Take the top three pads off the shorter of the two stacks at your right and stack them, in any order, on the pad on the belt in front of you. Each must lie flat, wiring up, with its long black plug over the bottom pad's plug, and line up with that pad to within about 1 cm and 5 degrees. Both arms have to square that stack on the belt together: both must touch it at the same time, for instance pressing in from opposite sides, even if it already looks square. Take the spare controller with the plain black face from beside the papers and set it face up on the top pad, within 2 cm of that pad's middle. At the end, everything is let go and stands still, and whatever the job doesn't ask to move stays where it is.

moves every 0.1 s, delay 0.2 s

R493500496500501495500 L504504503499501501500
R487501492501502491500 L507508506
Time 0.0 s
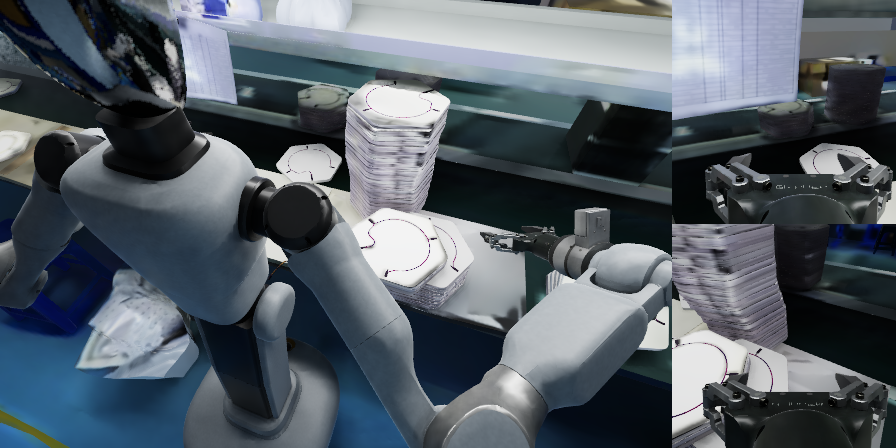C549 R595646371484558580598502517103e535617260 L396643477558527577580502440102e326650337

R476501485501503485489 L511513511498502502500e477484521
R469501481501504480489e435504473 L515516513496503502500e470478529
R462500479502503477484e421506475 L518522514495505503500
R459503478501502476490 L519524516495505503500
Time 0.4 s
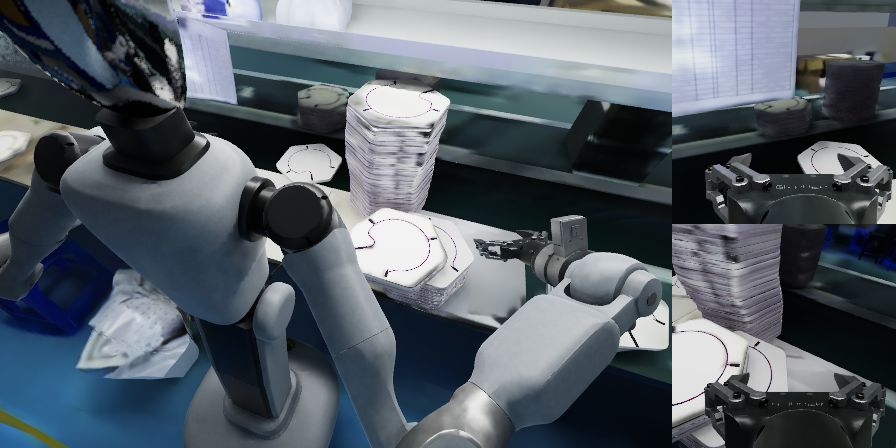C549 R591646367494559580598490514100e525620255 L398645480558529576579502439102e322648341

R459504480501501476488 L518525519495504504495e479480544
R459504481501500476492 L519524519495504503495e477473546
R460505482502498476491 L517526518496504504487
R461508482502497477494 L516528518496504504490
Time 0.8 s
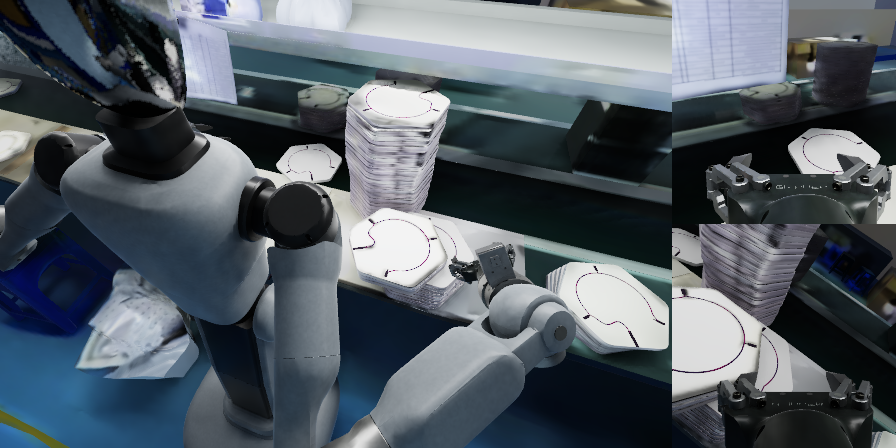C549 R575648357519554582587453511081e488624249 L407655487562537569574501433100e312640359

R463510483502495478494 L516527518496504503479e490475545
R464511484502494478500e453380485 L514527518496504503484e490469547
R461520480498491481500e484366482 L511530518496504505469
R456523480497487480500e500393492 L511531518496504505477
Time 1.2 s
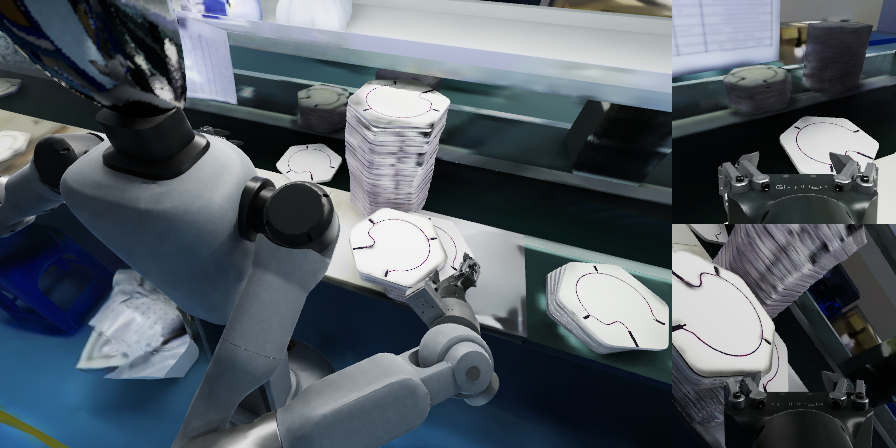C549 R562650350532541585564424512073e457620253 L415665494565544562569500428081e307632377

R453524479497485480500e511417497 L510530519496503504461
R453523480498484480500e511445500 L509530518497503504471e510501530
R453523481498484480500e502474502 L508528516497503503462e511503526
R457522482499485480500e498491502 L507525515497503503476
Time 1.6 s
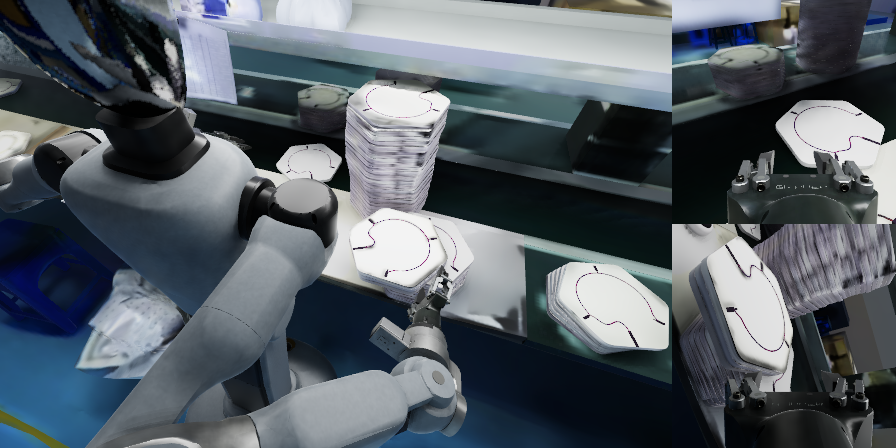C549 R551656344531535588538410522072e454586249 L420676500566551556565500424042e309629391

R469517485499489485500 L505520513498502502475
R481512488499494490500 L504516509498502502485
R494505494500498495500e504496499 L501509505499501501494e503499508
R499502498e507494498 L500503503e500496505
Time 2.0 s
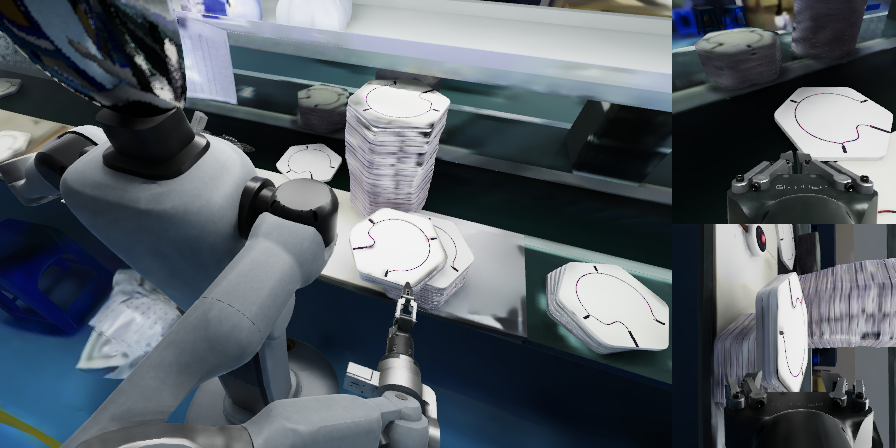C549 R537663338522530593510405529072e454581249 L423685505566555551561500421003e313631399

hold
hold
hold
R494504504503503499500
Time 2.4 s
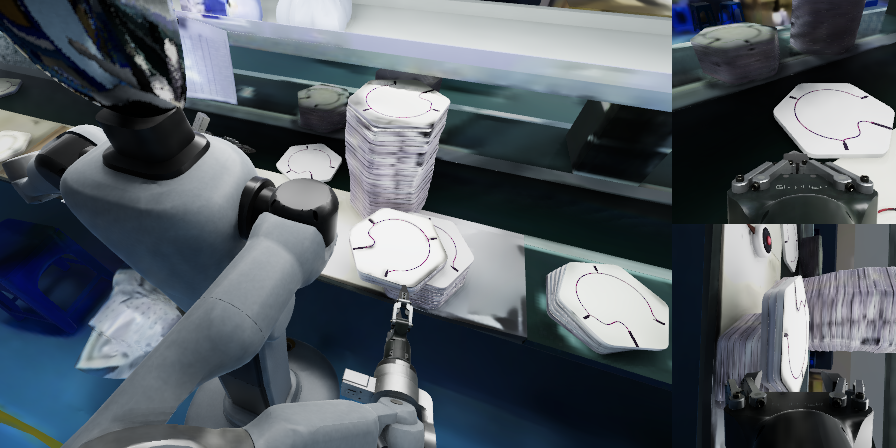C549 R536664337522530593507404529072e455580249 L424687506566555550561500421000e313631401

R489507508505507497500
R481512515509512496500e503495500
R474515520511514497500e506501497
R469518523512514498500
R470517524512515496500
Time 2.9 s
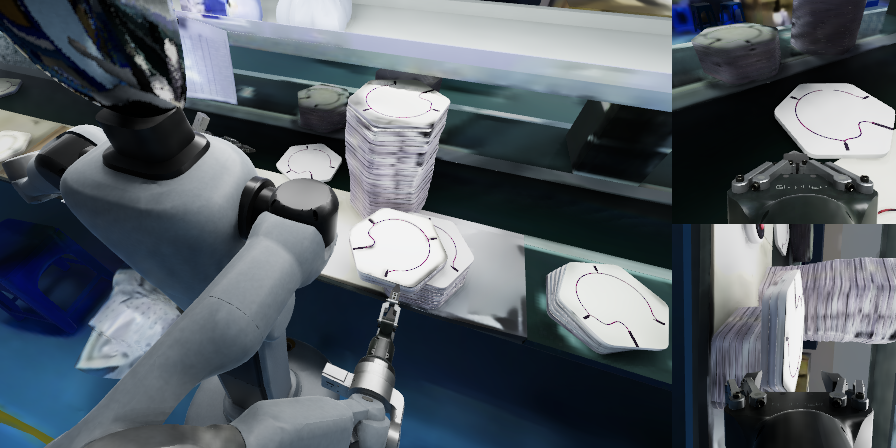C549 R533667339533522592504402522072e454580249 L423687506566555551561500421000e313631401

R477517524511515496500e502537496
R480516525510513498500e506541496
R495509526507506499500
R508504526503502501500
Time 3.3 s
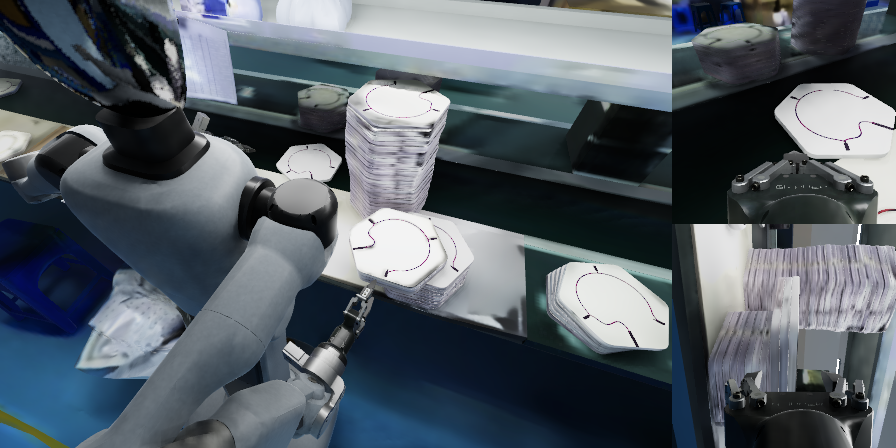C549 R522674349555504584500400505072e454591248 L423687506566555551561500421000e313631401

R515499522e529517491
R515496521e538515488
R508498519501498500484
R507497514501499499484
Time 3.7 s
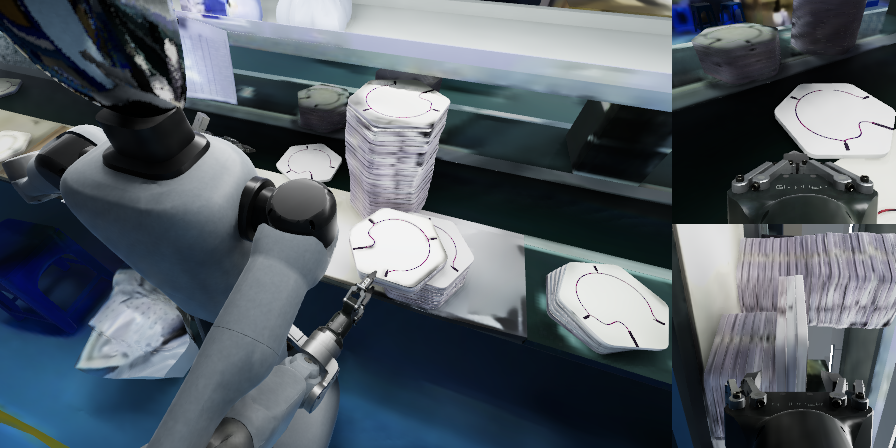C549 R525676357559501581500400501072e460601247 L423687506566555551561500421000e313631401

R504498507501500499460e518506496
R502498503501500500460e517503496
R498499503501499500460
R499499502500499500463
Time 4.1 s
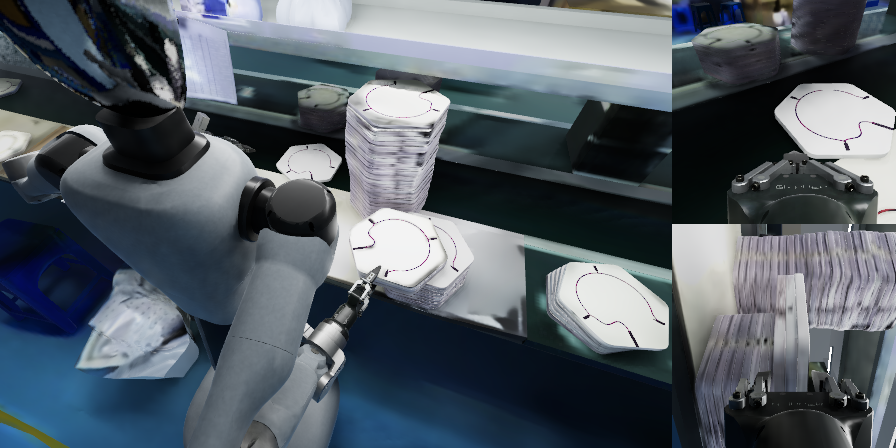C549 R527676361559500581500400501049e468604245 L423687506566555551561500421000e313631401

R499499502500499500463
R499499502501500500463
hold
hold
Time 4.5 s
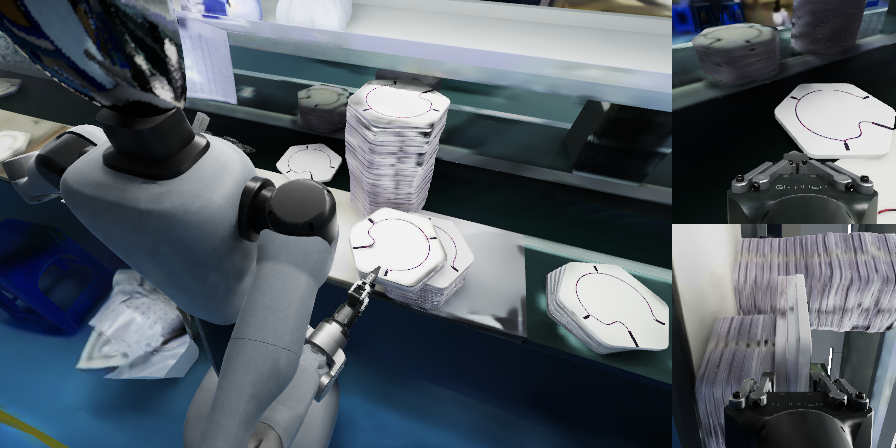C549 R527676362558500581500400501038e470604244 L423687506566555551561500421000e313631401

hold
hold
R504493498500498500490
R508487496500496500490
R524488490500489499490e553477490
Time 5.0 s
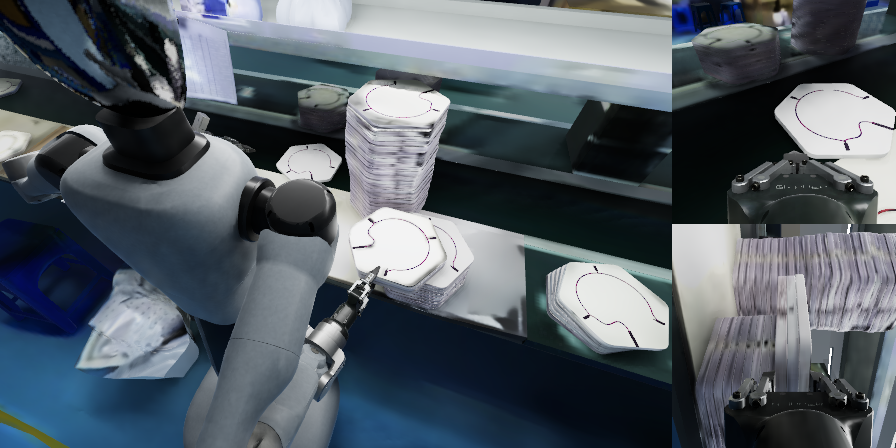C549 R527676362558500582501400500038e472603244 L423687506566555551561500421000e313631401

R536491487501484498490e569477492
R542495486500480497490
R543497484500480498490
R546497484500481497490
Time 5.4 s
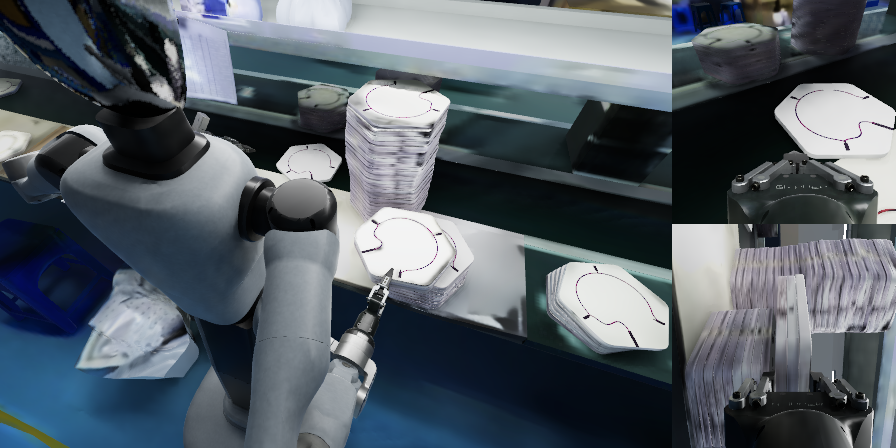C549 R536674358543501590502400500038e489597242 L423687506566555551561500421000e313631401

R547497485500481497490e544498508
R547498486500482498490e538505509
R548497487500484497490
R536499493501489497490
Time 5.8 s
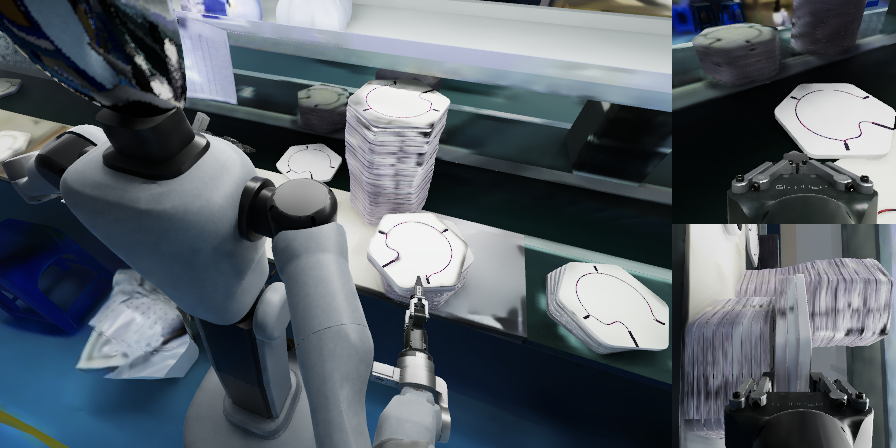C549 R551674352515501599502400501038e510593245 L423687506566555551561500421000e313631401

R524503497501494498490
R511504499e501514501
R506503500e493513498
R504501499501502499533
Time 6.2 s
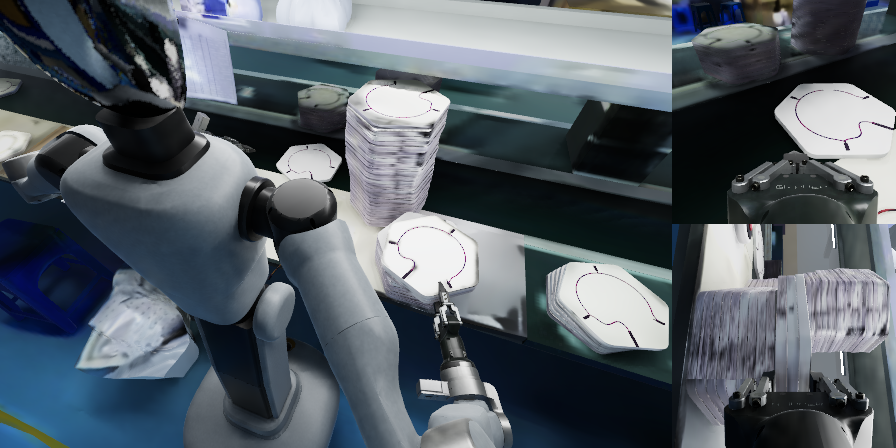C549 R562675350500501600501400501038e521597249 L423687506566555551561500421000e313631401

R504500499500501499533
R504499499500501500530
R503500499500501500512
R503500499
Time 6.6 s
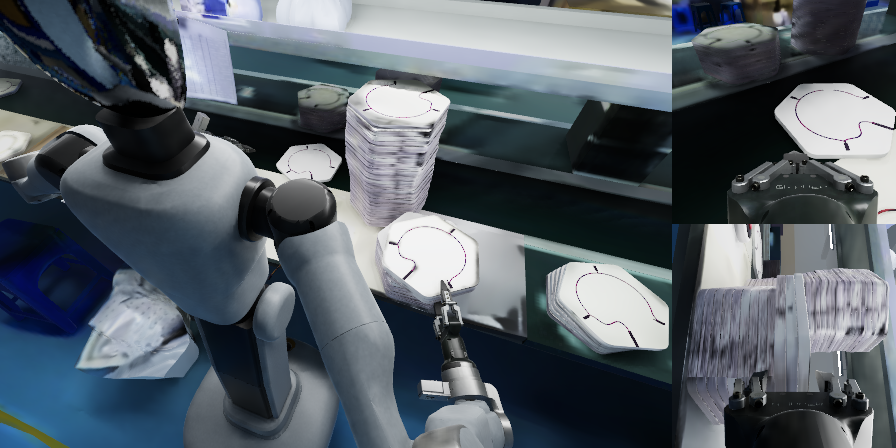C549 R562676350500500600500400500063e520600248 L423687506566555551561500421000e313631401

R503500499
R502500499
hold
hold
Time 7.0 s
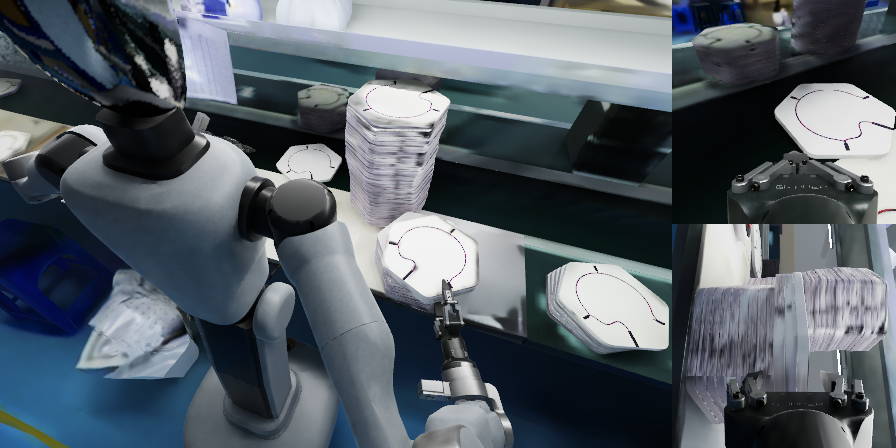C549 R563675350500500600501400500070e520600248 L423687506566555551561500421000e313631401

hold
R501501497
R501501494
R502500481
R503501470
R502501464497503500500
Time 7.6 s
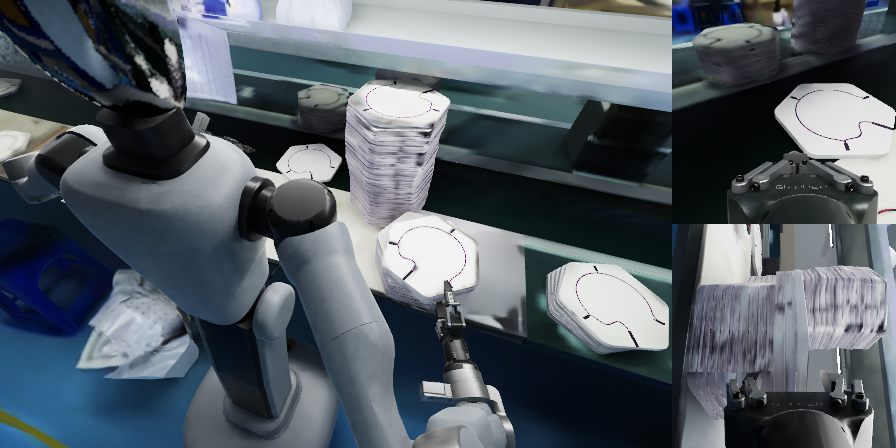C549 R564675348500499600500400499070e519599248 L423687506566555551561500421000e313631401

R498499465496506501500
R486492477493512502500e450475486
R477487490491518503500e429466485
R471480497492520503500
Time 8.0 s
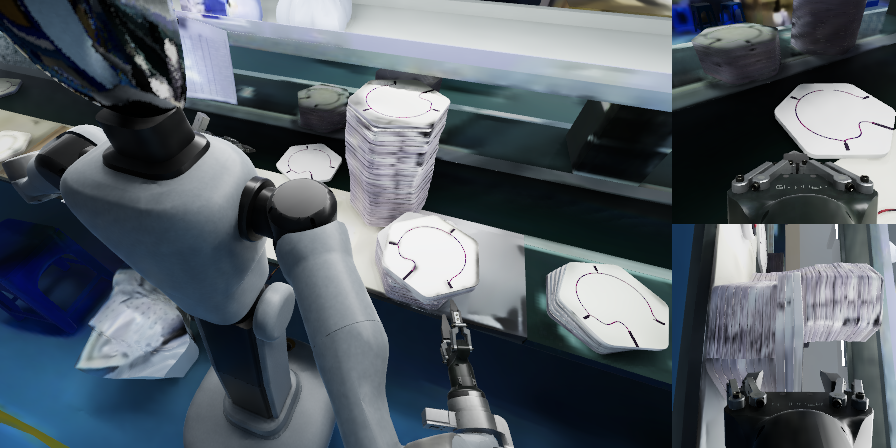C549 R564675335507505600501400505070e513593246 L423687506566555551561500421000e313631401

R470479499492519503500
R470480499491519504500e419463509
R471481499491519504500e418465517
R479481501494516502500
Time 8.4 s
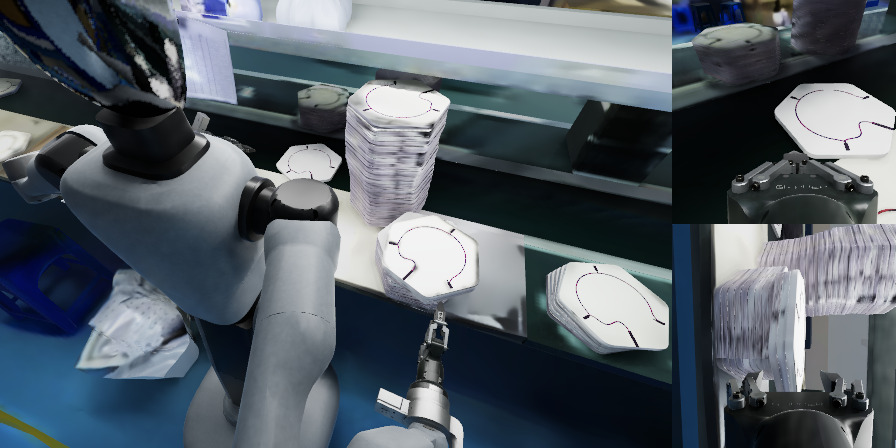C549 R556671331531517593506402516070e489580243 L423687506566555551561500421000e313631401

R482486503496511502500
R490492502498506501500
R497495502
R499499502
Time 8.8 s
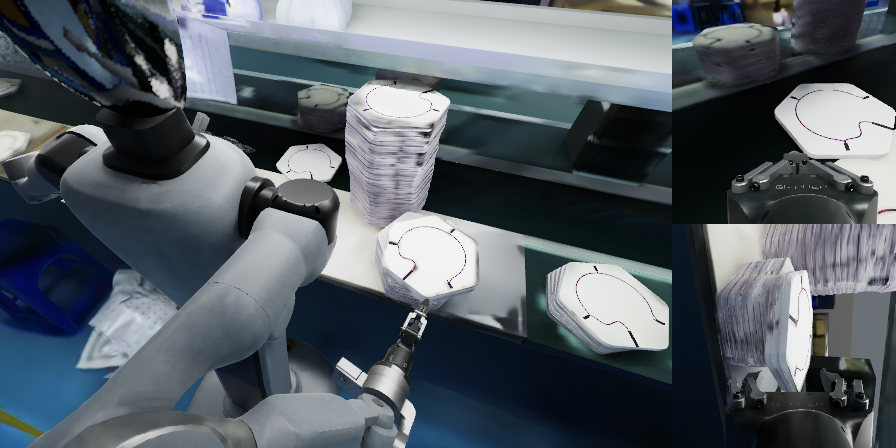C549 R547666330550529581516404525070e459570250 L423687506566555551561500421000e313631401

R499499502
R499499502
R499499502
hold
hold
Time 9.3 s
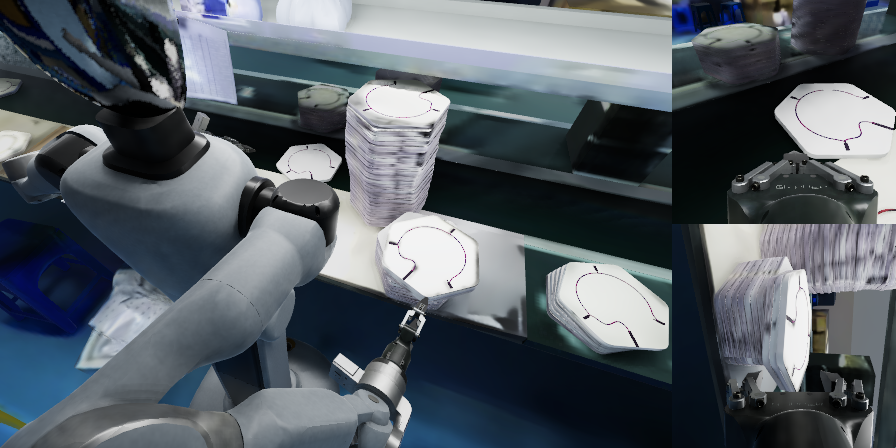C549 R547665330552530580516405525070e455571251 L423687506566555551561500421000e313631401

hold
R496505508503502497500
R492510515506504495500
R489515524511508493500e502538491
R487519528513509492500e505549491
R484521533514508493500
